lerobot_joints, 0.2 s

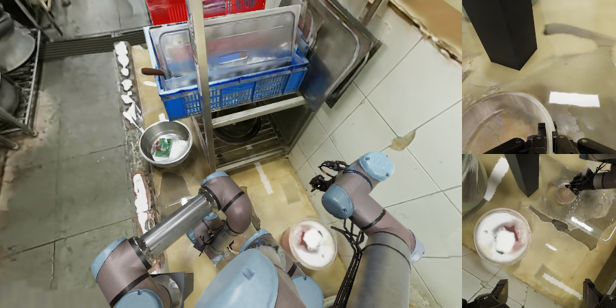R joints 36 -106 135 -119 -90 -10, 298 -404 661, 0 0 -100, 69 73 0, 87. L joints 39 13 104 -201 -131 -73, 161 -50 58, -56 -35 -75, -45 89 -8, 8. Camera 123 -8 1427, 44 -6 -89, -7 -100 3
{"right_j1.pos": 36.2, "right_j2.pos": -105.8, "right_j3.pos": 135.4, "right_j4.pos": -118.9, "right_j5.pos": -89.7, "right_j6.pos": -10.1, "right_grip.pos": 99, "left_j1.pos": 38.9, "left_j2.pos": 13.3, "left_j3.pos": 104.1, "left_j4.pos": -201.4, "left_j5.pos": -131.3, "left_j6.pos": -73.3, "left_grip.pos": 9}

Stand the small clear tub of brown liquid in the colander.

{"right_j1.pos": 36.2, "right_j2.pos": -105.8, "right_j3.pos": 135.4, "right_j4.pos": -118.9, "right_j5.pos": -89.7, "right_j6.pos": -10.1, "right_grip.pos": 100, "left_j1.pos": 39.2, "left_j2.pos": 12.5, "left_j3.pos": 106.2, "left_j4.pos": -204.4, "left_j5.pos": -131.8, "left_j6.pos": -72.7, "left_grip.pos": 0}
